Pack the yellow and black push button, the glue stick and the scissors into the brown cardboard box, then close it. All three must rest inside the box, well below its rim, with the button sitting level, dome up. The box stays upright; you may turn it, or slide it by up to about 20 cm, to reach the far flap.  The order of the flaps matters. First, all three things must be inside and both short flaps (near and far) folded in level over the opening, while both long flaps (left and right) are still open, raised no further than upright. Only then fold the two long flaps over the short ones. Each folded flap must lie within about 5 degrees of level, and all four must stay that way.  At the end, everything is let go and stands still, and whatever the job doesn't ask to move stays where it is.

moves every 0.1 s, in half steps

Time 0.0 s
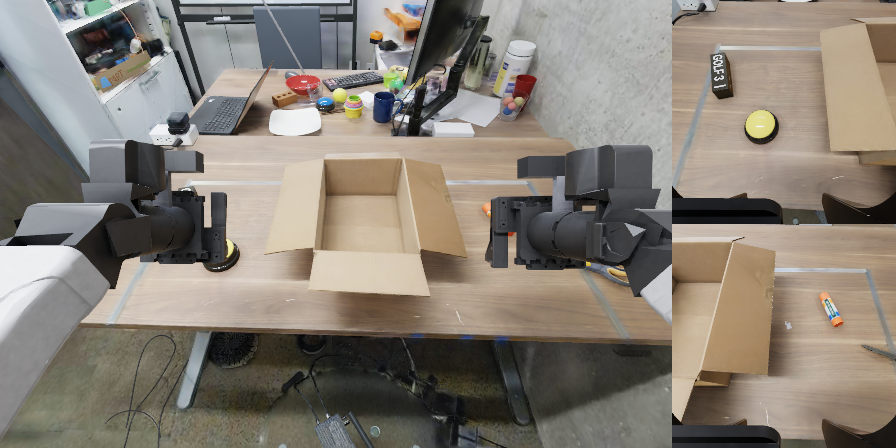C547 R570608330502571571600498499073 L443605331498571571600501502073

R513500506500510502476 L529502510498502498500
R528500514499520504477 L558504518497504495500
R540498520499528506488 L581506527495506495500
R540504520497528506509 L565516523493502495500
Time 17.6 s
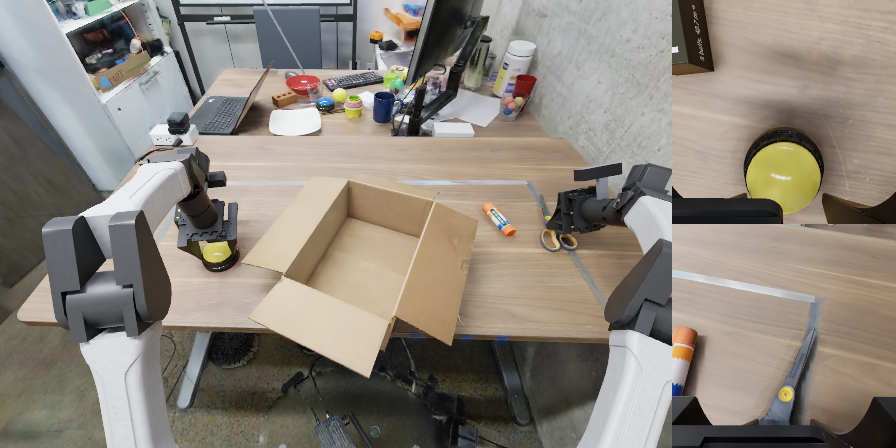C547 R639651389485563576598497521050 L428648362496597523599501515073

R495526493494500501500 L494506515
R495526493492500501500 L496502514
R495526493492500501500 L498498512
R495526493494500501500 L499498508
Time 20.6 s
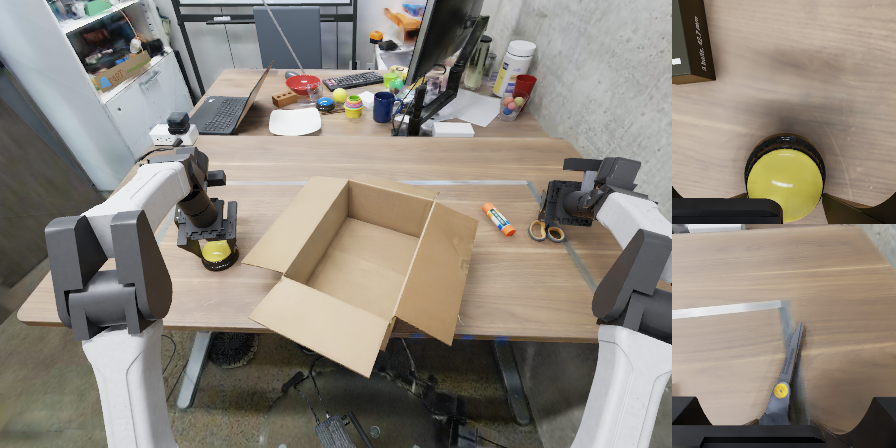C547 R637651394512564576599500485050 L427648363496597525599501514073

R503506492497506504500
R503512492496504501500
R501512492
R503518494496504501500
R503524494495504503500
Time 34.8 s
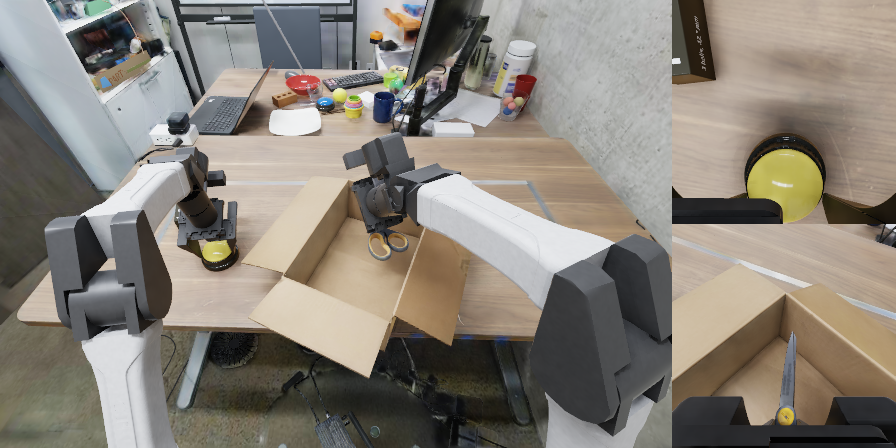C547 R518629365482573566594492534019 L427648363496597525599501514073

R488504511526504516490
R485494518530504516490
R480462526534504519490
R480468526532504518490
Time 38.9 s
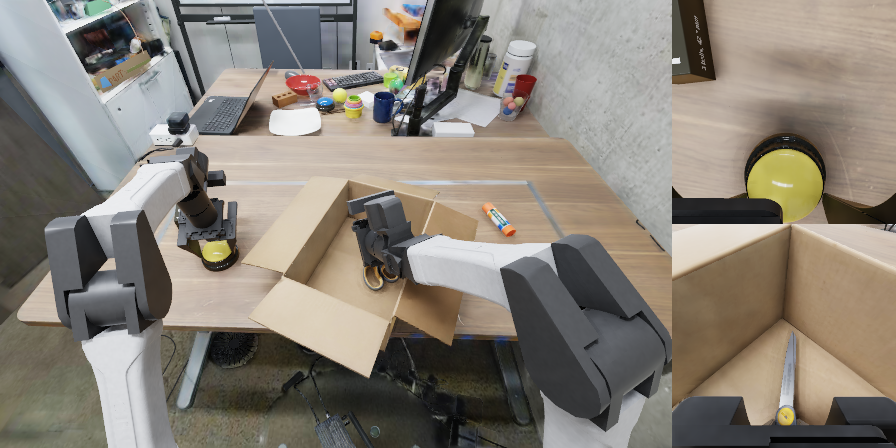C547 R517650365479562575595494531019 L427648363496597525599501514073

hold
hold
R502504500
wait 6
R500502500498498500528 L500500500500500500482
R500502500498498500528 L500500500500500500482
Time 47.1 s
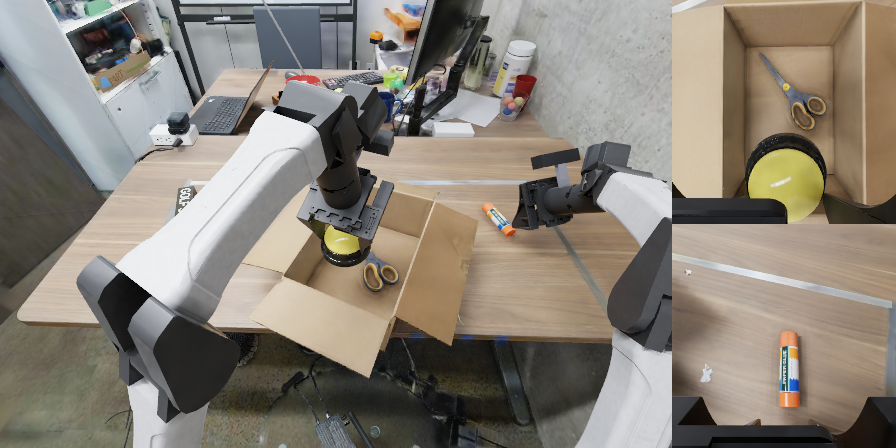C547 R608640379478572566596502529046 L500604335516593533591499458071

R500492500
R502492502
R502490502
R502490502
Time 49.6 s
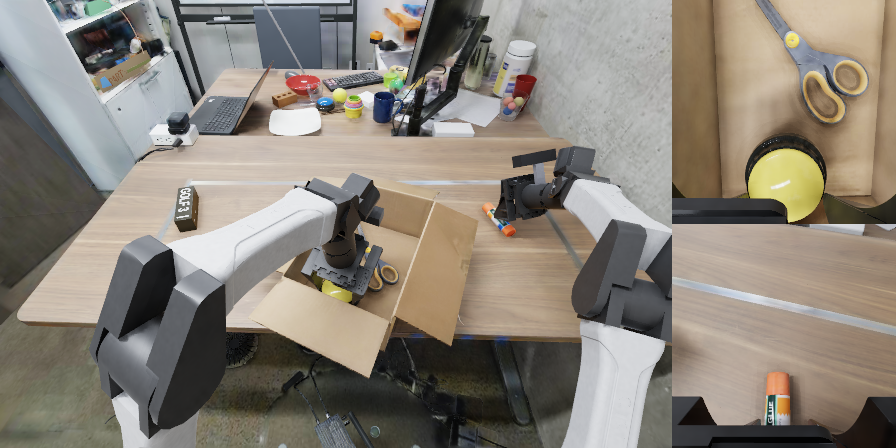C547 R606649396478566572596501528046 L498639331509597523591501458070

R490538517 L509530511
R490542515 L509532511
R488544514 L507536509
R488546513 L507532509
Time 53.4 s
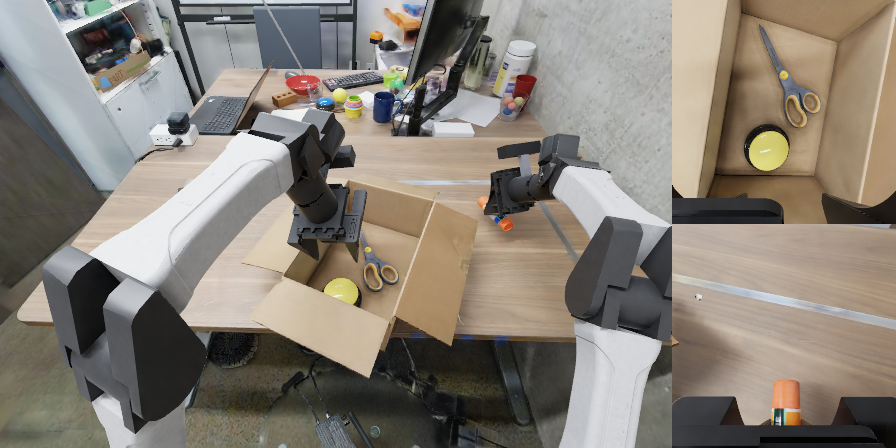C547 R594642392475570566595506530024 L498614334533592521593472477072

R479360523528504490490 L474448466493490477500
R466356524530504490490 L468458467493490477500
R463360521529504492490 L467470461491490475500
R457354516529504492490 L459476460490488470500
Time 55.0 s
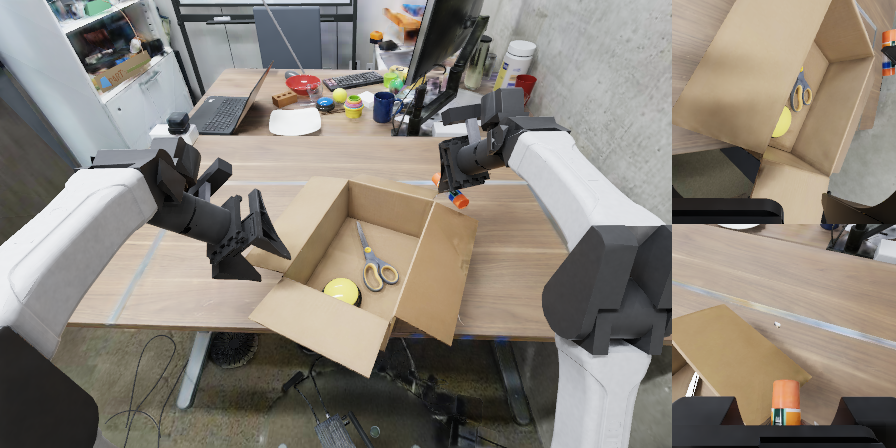C547 R558619386475572565594503533024 L471609325564573523573432512072

R450410509525508497490 L467480475507496477500
R444410509524506499490 L467480473507496477500
R442414508524508499490 L470480468506498475500
R433418505524508499490 L462480465504496470500
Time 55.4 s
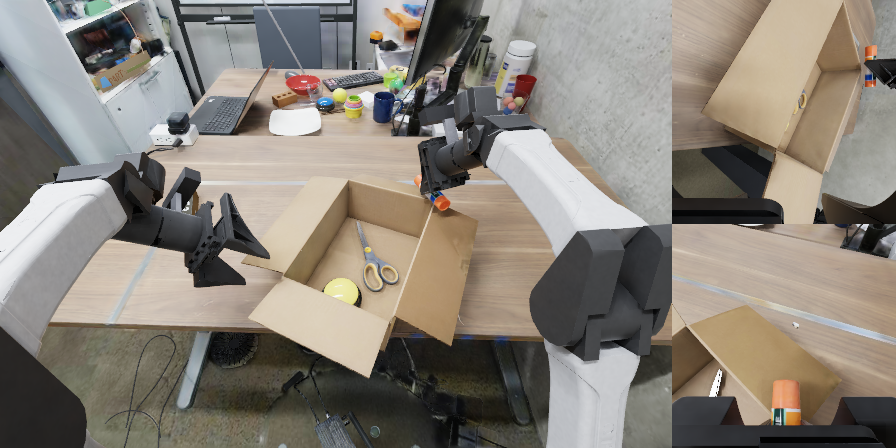C547 R547619383475573563594503534024 L464609324570565528564425517072

R446416511526508500490 L470482468503498478500
R440414510526506502490 L473482464501498476500
R438416508526508502490 L473484460498498473500
R430418507526508504490 L466488457494494469500
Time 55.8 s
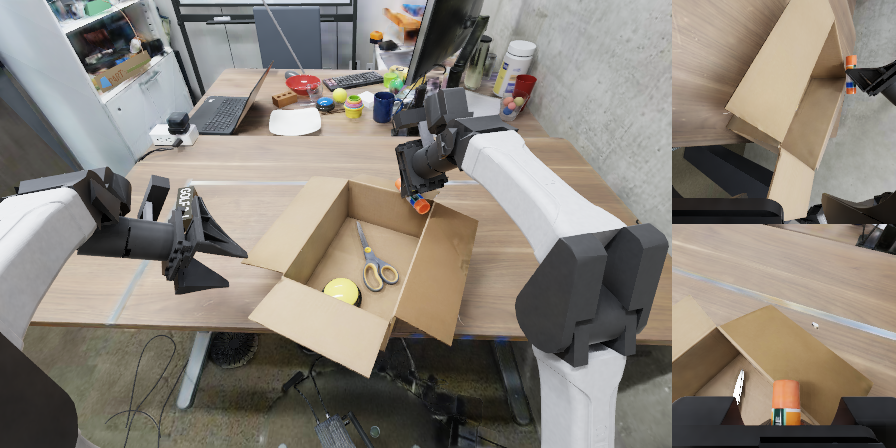C547 R536619381475574562594502535024 L456607322575558533554418519072

R446416513528508504490 L473492462493494475500
R442426512526508504490 L494496471495500481500
R442440512524508503490 L511496475496506487500
R440448512522510503490 L515496480497508492500
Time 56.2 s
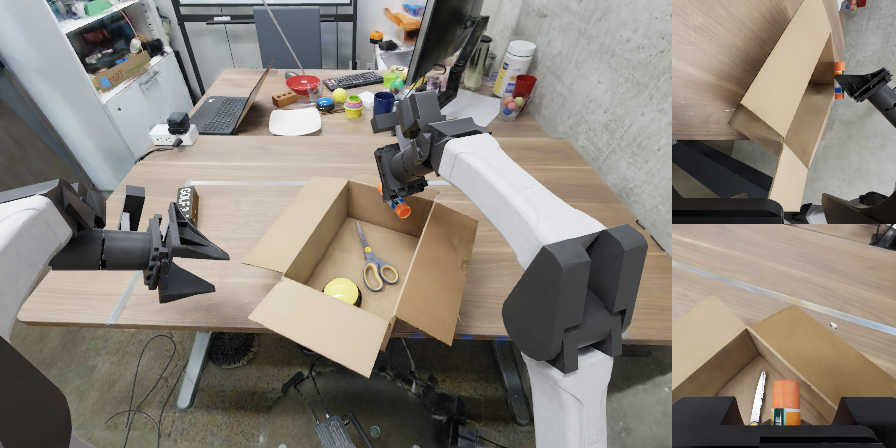C547 R526619378476575562594502535024 L452607320577553536548415522072

R454478514520508503490 L513498482497506494500
R472508516516508502490 L513500482497506494500
R491532521514508502490 L510500485497504494500
R500534528518508502490 L508500489
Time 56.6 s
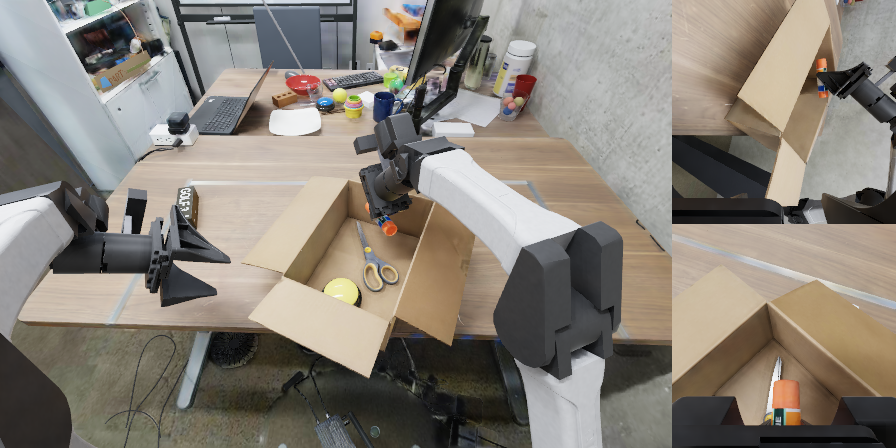C547 R521630372478580555594502535024 L453607319579551534546414522072

R499522540527508506490 L505500495
R495514548535508509490
R493504554539506509490
R490486559541506512490
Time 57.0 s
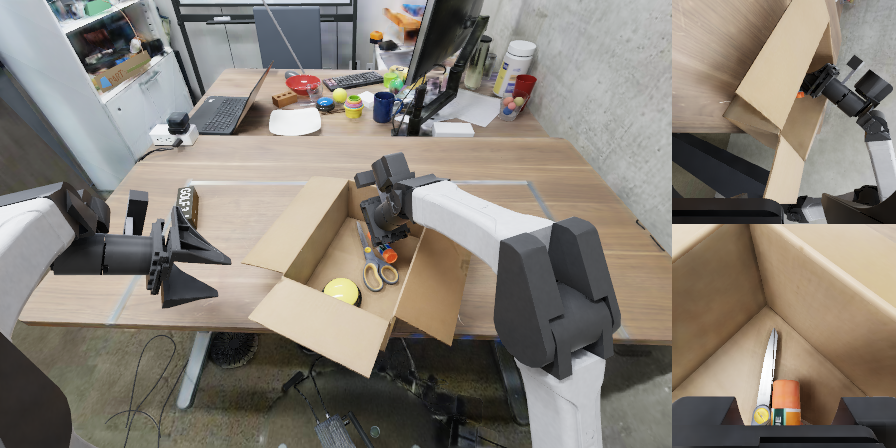C547 R523648368480584551594501535024 L453607318579551534546414522072

R487466567545506512490
R486450571545506512490
R487462563539506511490
R490470557533506509490
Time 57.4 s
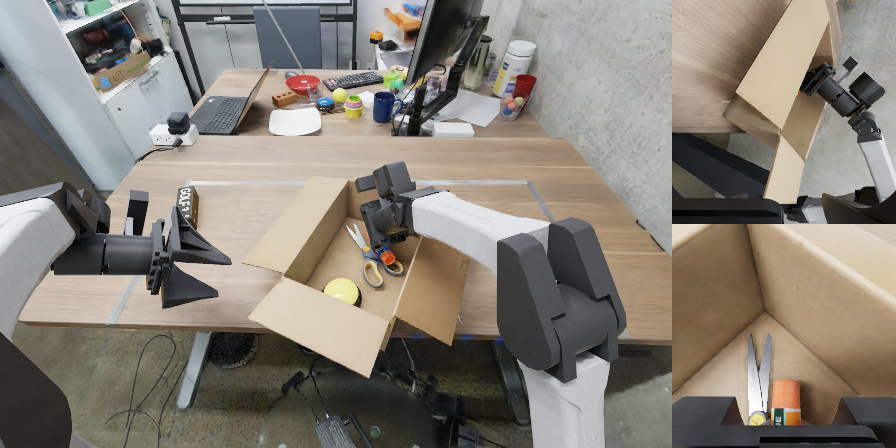C547 R522650371478579557594501534024 L453607318579551534546414522072

R491478551529506508490
R494484546525506506490
R494484546525504506490
R496484542522504505490
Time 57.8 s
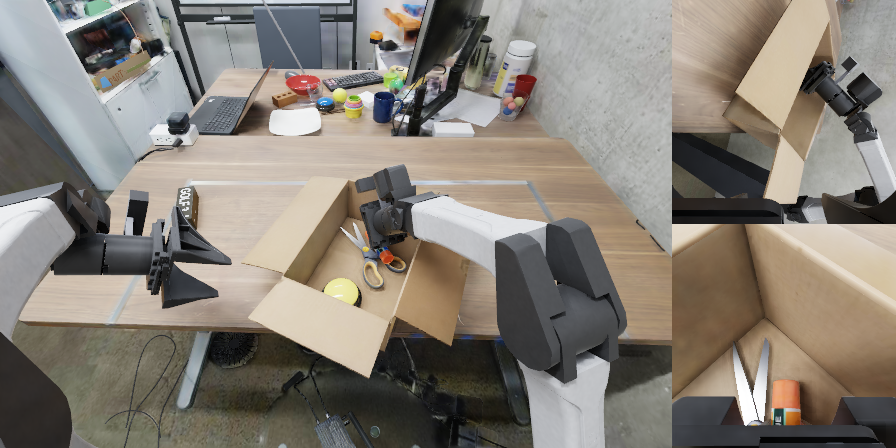C547 R521650372478577560594501534024 L454607318579551534546414522072

R497488538520504505490
R497494534518504504490
R495500534518504504490
R498500532518504502490
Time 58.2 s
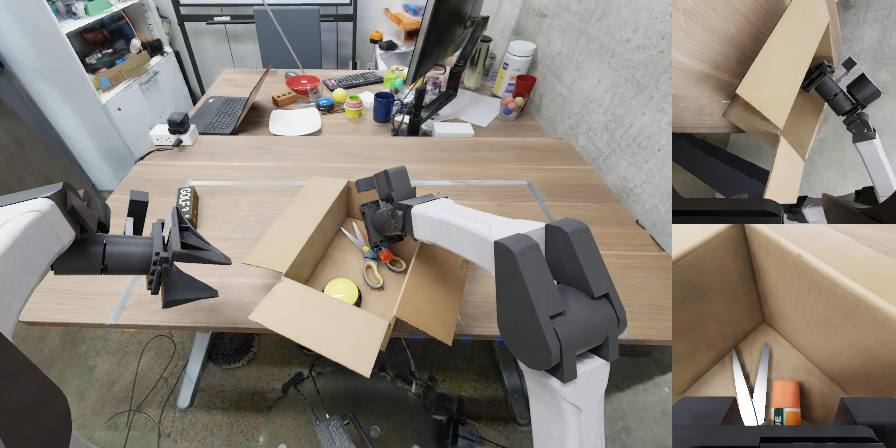C547 R521651373477575562594501534024 L454607318579551534546414522072

R498500528516504502490
R498500526514504502490
R501500524512504502490
R503500523510504501490
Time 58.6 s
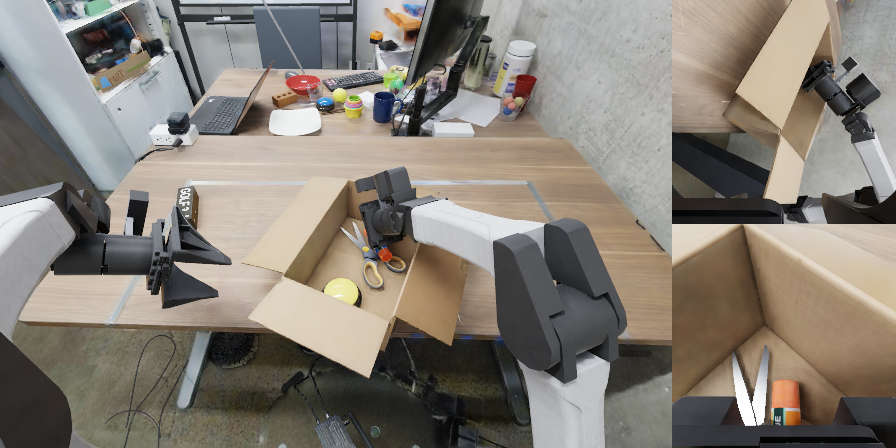C547 R521651374476574563594501534024 L454607318579551534546414522072

R501500522510504501490
R499500520510504501490
R500500518508504501490
R500500516506504501490
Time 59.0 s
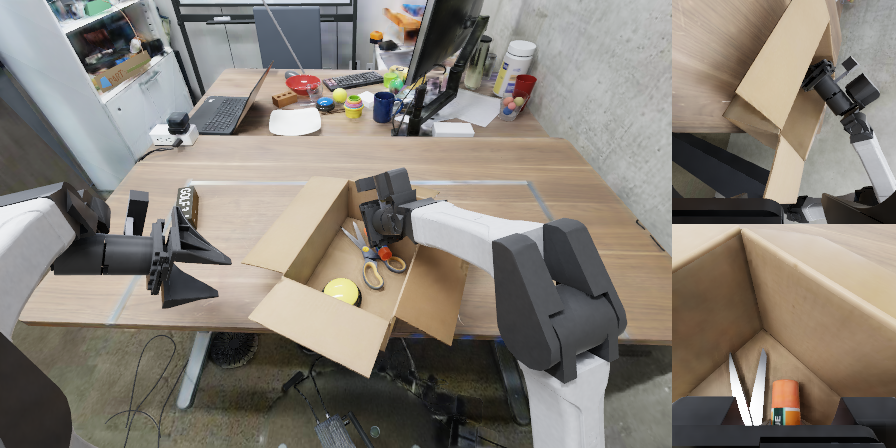C547 R521651375477572565594500533024 L454607318579551534546414522072

R500500512
R499500508
R499500506
hold
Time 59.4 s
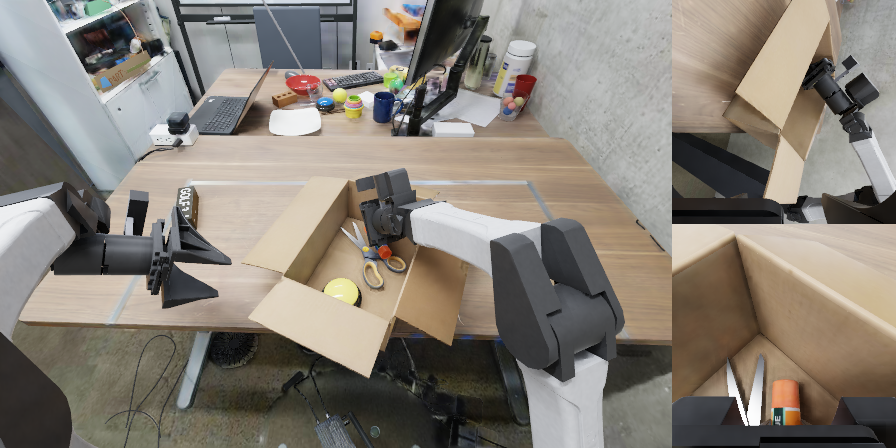C547 R521651376478571567595500532024 L454607318579551534546414522072

hold
hold
hold
R498500500500498500517 L500500500500500502460
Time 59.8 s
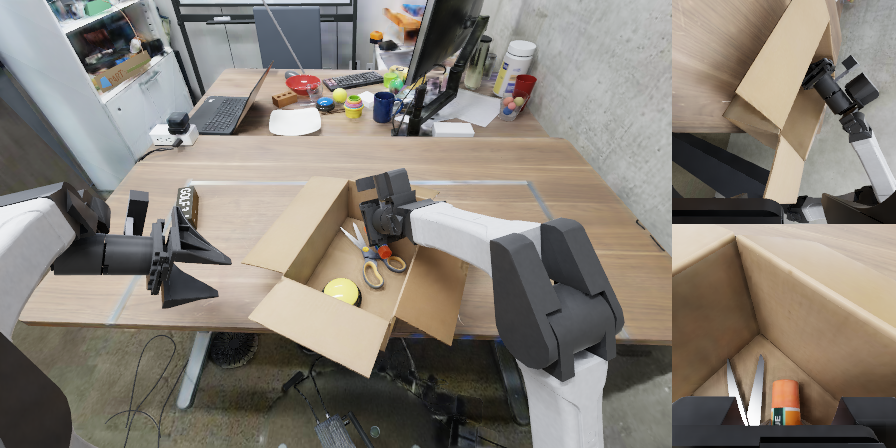C547 R521651377478571567595500532024 L454607318579551533546414522066

R498498500500500500517 L500500500500500502460
R500470498500500500516 L500500500500500502460
R501434496 L498500500500500502461
R499416496 L498500500500500502483
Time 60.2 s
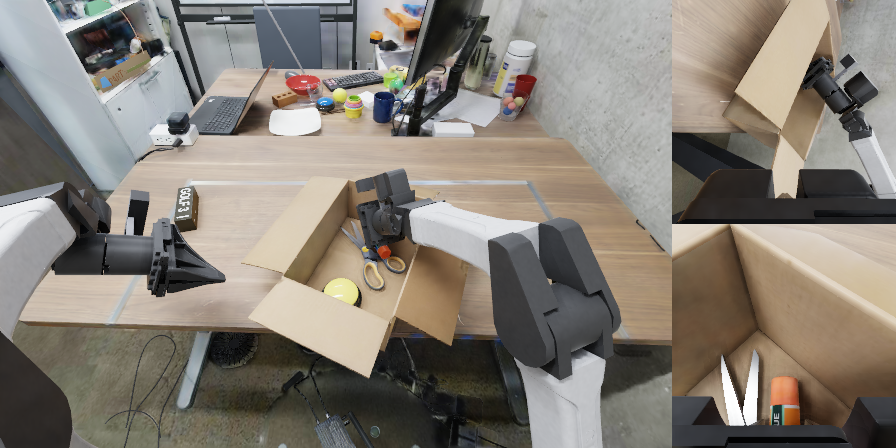C547 R521651376479573565595499532039 L454607318580551533546414522000

R498390498
R498372498506498503500
R499356496506498503500
R501368494508498503500
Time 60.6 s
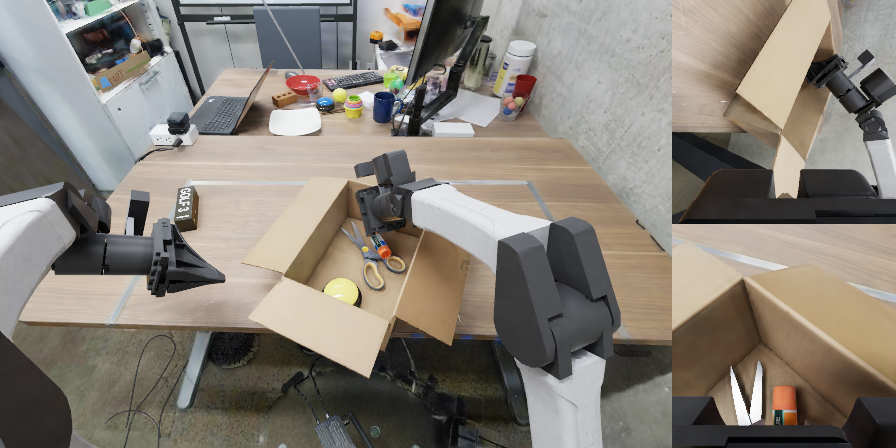C547 R521642378479573565595499532039 L454607318579551533546414522000

R502364488504504515500
R502362482497510524500
R504368482496512528500
R508356487495516536500
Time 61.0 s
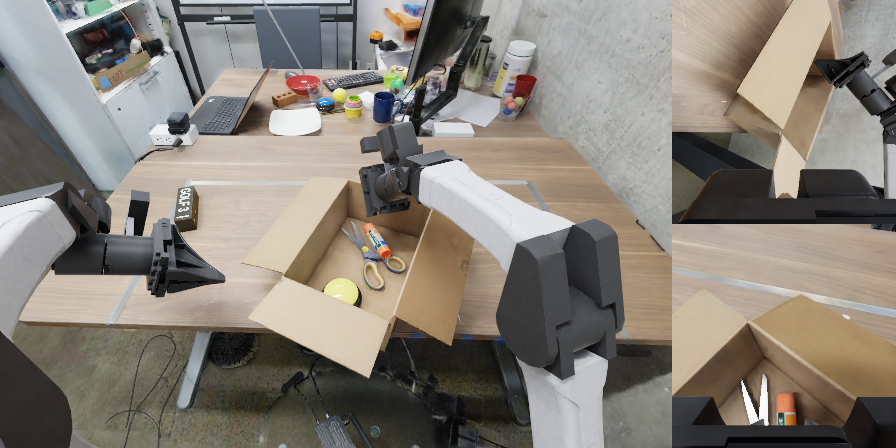C547 R521629379478572565596506526039 L454607318579551533546414523000

R509364481490518541500
R506392475491512535500
R517408478491512537500
R528432476484512540500
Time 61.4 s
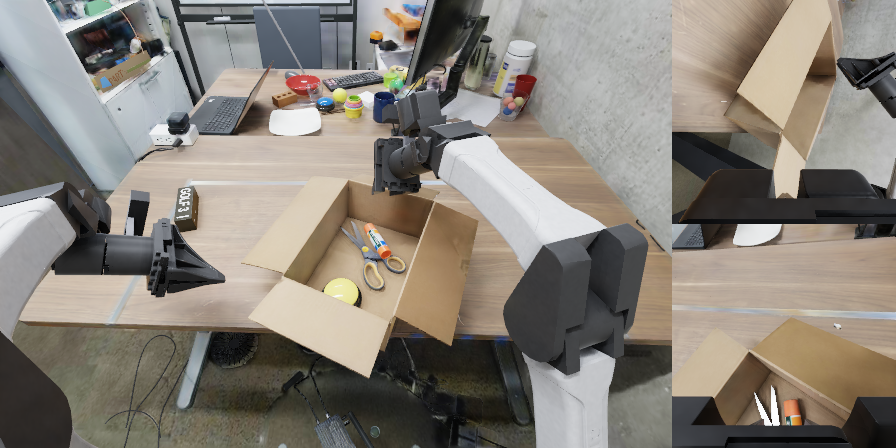C547 R524617380473571565596522515039 L454607318579551533546414523000

R551434483482516546500
R569430499487518551500
R551446497493512539500
R549464495491510539500 L510512497
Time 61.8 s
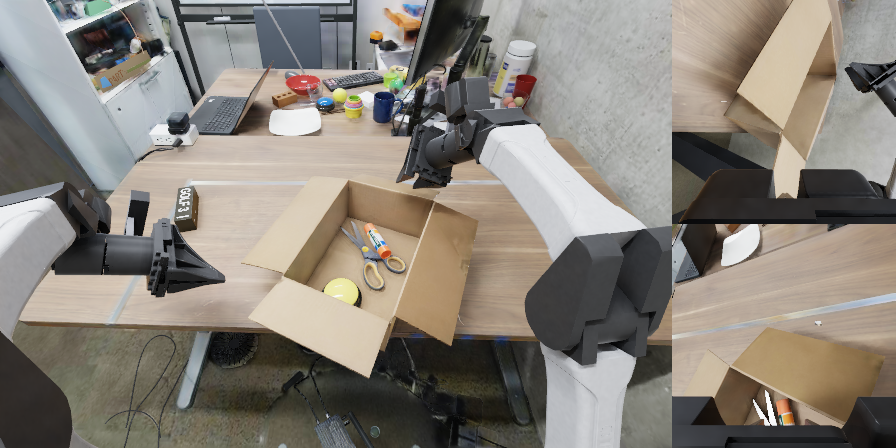C547 R537612383469569566591541500039 L454607318579551533546414523000

R543470494490508541500 L519528493
R529472492491504537500 L521532491
R543476498493506539500 L515526492
R556482504492510541500 L506510501508498501500
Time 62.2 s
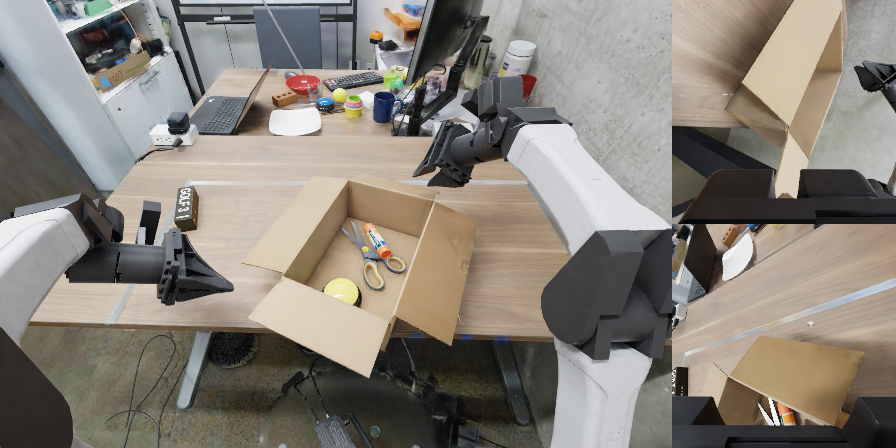C547 R545610384463566565583555491039 L456611316580551531545414525000

R546484504493506537500 L501504504510498503500
R551488509493508539500 L502504502508498501500
R551490513494510544500 L502504500
R533480511499506536500 L502504498
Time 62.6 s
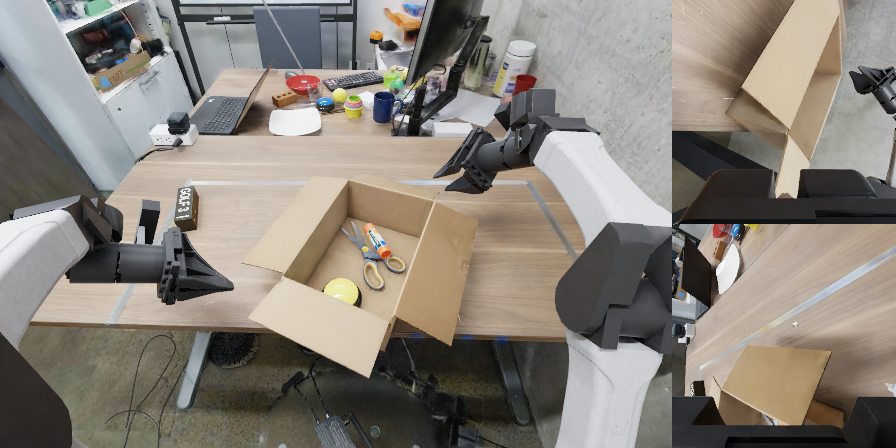C547 R557614385458565563571567478039 L456611317579551532546414523000

R537476513501508536500
R539482513499510540500
R536498515494512544500
R537512513490512543500
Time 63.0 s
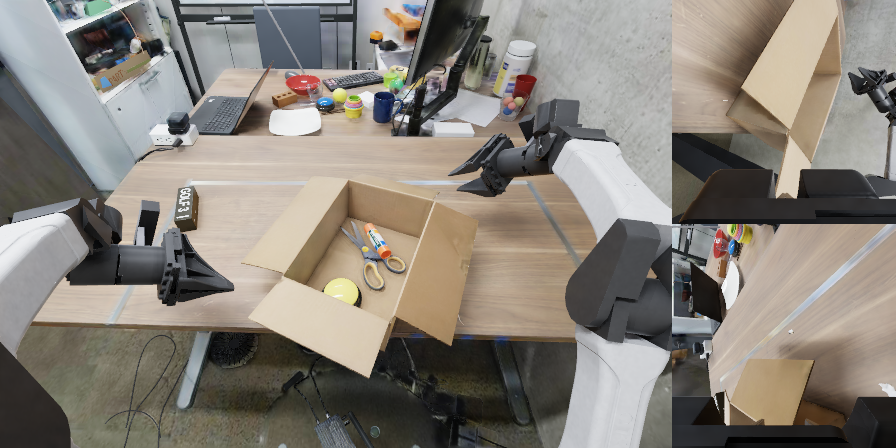C547 R565616388453560565556577469039 L456611317579551534547414522000

R525512507491510535500
R510510503494506529500
R498506500498504526500
R494504501501502522500
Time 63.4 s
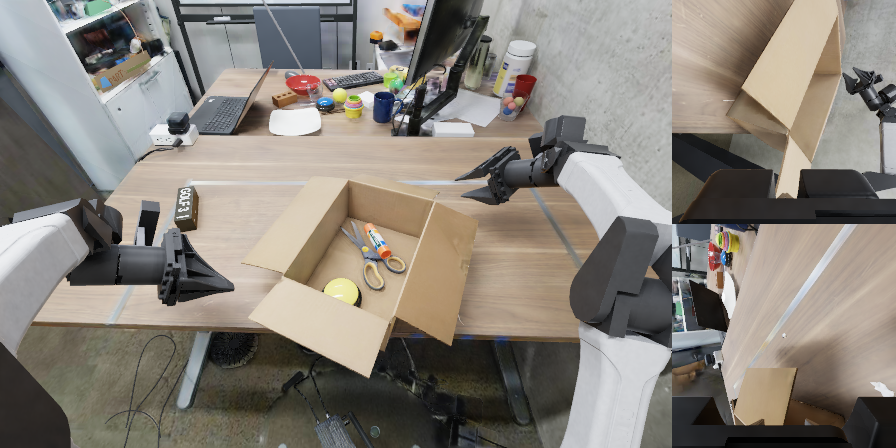C547 R568621389450558564543581460039 L456611317579551534546414522000

R498504500502502518500
R502496500506502515500
R504494501506502515500
R504496501506502515500
